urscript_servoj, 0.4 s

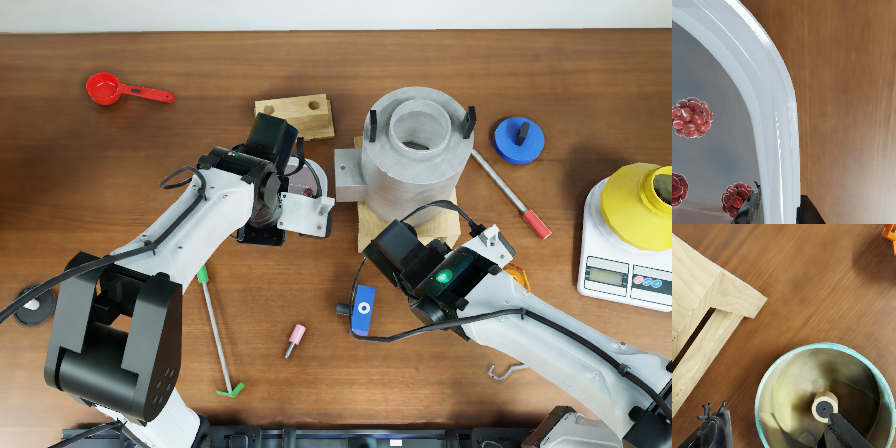R joints 44 85 51 -47 28 97, 250 -116 105, 42 -24 -88, -76 -62 -20, 26. L joints -19 103 68 -46 -3 77, 336 146 73, 15 -1 -99, -99 6 -15, 13. Camera 30 33 898, 35 1 -94, 1 -100 -1
servoj([0.7726, 1.4843, 0.8885, -0.8262, 0.4858, 1.6858]) # right
rq_move(184) # right
servoj([-0.3276, 1.7924, 1.1859, -0.8029, -0.0538, 1.3426]) # left
rq_move(220) # left

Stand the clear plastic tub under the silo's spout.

servoj([0.7787, 1.4535, 0.9095, -0.8350, 0.5046, 1.6890]) # right
servoj([-0.3656, 1.8117, 1.2029, -0.8041, -0.0597, 1.3051]) # left
rq_move(255) # left
